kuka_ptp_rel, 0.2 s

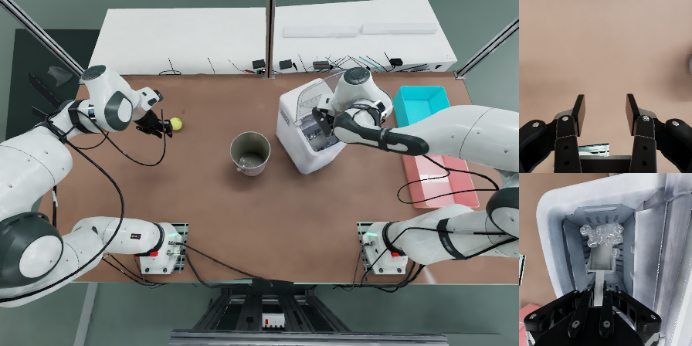R joints 30 -3 3 -129 -10 124 -74, 442 -273 238, 5 -12 -99, 92 39 0, 19. L joints -4 -21 -1 -144 -9 122 0, 413 457 273, 0 -12 -99, -1 -99 12, 45. Camera -31 43 1066, 32 1 -95, 0 -100 -1

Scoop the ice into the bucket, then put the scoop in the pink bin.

R: PTP_REL {A1 0.08, A2 0.12, A3 -0.69, A4 -0.74, A5 4.47, A6 1.36, A7 -3.92}
R: GRIP(0.4)
L: GRIP(44.3)
